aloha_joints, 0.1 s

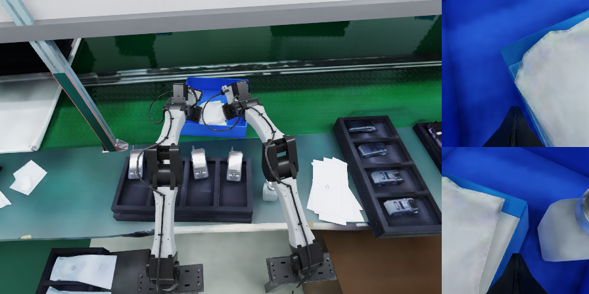R joints 13 153 141 -34 -7 -8, 653 -37 67, 64 28 -71, 40 -91 0, 0. L joints -6 152 139 -38 12 14, 651 110 60, 60 -28 -75, -41 -91 1, 0. Camera -109 39 889, 56 -3 -83, -8 -100 -2
[-0.105, 2.645, 2.427, -0.657, 0.218, 0.243, 0.00, 0.223, 2.676, 2.463, -0.590, -0.129, -0.138, 0.00]

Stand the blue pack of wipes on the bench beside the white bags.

[-0.105, 2.636, 2.408, -0.649, 0.218, 0.245, 0.00, 0.225, 2.688, 2.470, -0.606, -0.132, -0.144, 0.00]
